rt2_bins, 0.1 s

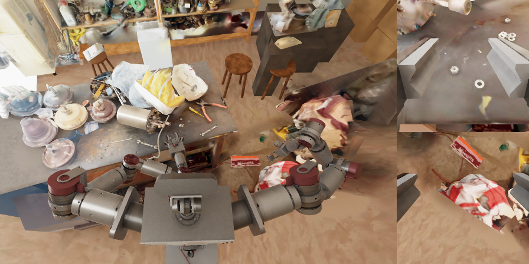R 310 -474 137, 29 -2 -96, 62 -76 21, 82. L 460 104 64, 83 24 -51, 27 -96 -1, 46. Camera -152 -17 1213, 48 -3 -87, -3 -100 2

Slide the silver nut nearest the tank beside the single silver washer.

0 128 128 128 128 128 128 3 127 128 127 127 128 128 106
